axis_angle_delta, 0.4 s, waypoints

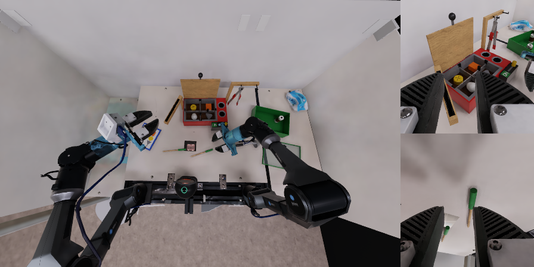R 241 -106 61, -11 49 -86, -92 -38 -10, 30. L 295 164 267, 67 -69 -28, -71 -70 -1, 32. Camera 115 -16 691, 28 -1 -96, 2 -100 1

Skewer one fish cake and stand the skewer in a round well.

right position: -1.8 0.8 -0.9; rotation: 0.34 0.88 -0.32 8.7; gripper: 2.9
left gripper: 3.2
